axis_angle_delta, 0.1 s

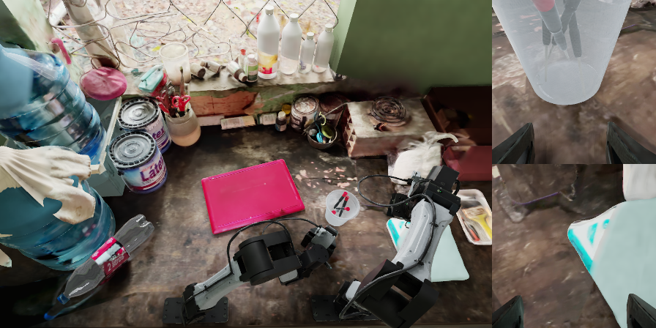R 229 -414 203, 29 -23 -93, -42 -90 9, 70. L 241 -217 21, 74 -60 -30, -63 -78 -1, 52. Camera -115 49 984, 57 2 -82, -1 -100 -3

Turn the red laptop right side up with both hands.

right position: 0.0 0.0 0.0
left position: 0.7 -0.5 0.7; rotation: -0.78 -0.63 0.04 1.0; gripper: 5.3
